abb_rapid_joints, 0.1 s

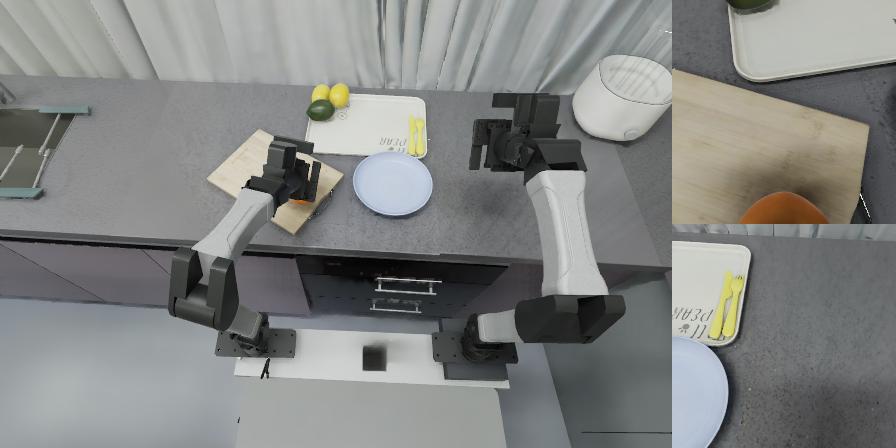R joints 0 79 91 -55 0 0, 345 -266 217, 74 1 -68, 1 -100 0, 73. L joints -15 82 62 -21 1 0, 374 171 57, 72 -20 -67, -26 -97 1, 64. Camera -185 45 861, 49 3 -87, 3 -100 -2
T_ROB_R: MoveAbsJ [0.5,78.9,91.5,-55.1,0.3,0.3], vmax, fine, tool0;
T_ROB_R: g_MoveTo 73.3;
T_ROB_L: MoveAbsJ [-14.7,82.4,61.7,-21.3,0.7,0.0], vmax, fine, tool0;
T_ROB_L: g_MoveTo 64.3;

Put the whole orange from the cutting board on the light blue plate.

T_ROB_L: MoveAbsJ [-14.5,83.6,61.5,-22.8,0.3,-0.1], vmax, fine, tool0;
T_ROB_L: g_MoveTo 23.7;
